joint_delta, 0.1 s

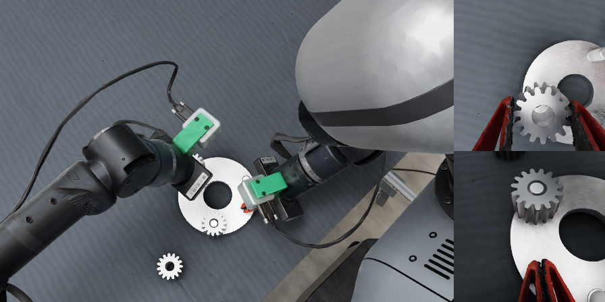R joints -16 154 -45 -82 -65 32, 207 56 20, 25 70 -67, 94 -33 0, 0. L joints -19 143 -51 25 69 -6, 313 85 79, -1 -37 -93, -100 -7 4, 42. Camera 122 193 805, 22 -22 -95, -70 -71 0

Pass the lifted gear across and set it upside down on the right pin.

R520503537505482515500 L486480483437453534485
